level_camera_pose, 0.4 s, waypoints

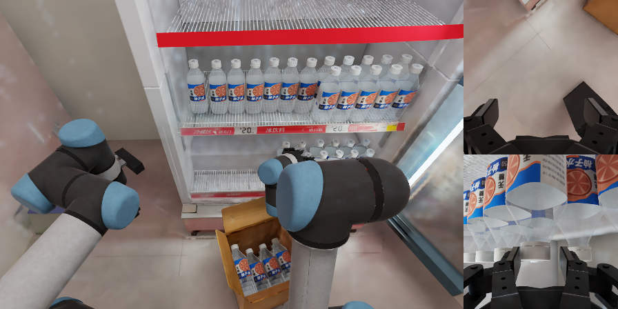R 283 737 658, 62 44 64, -72 1 69, 40. L -325 626 369, 0 100 -2, 77 -1 -64, 85. Camera 1216, -2 74 67, 100 2 0
R571684414562544564428501569040 L419656342500600498577499436085

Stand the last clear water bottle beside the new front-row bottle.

R587655396579542546441530575040
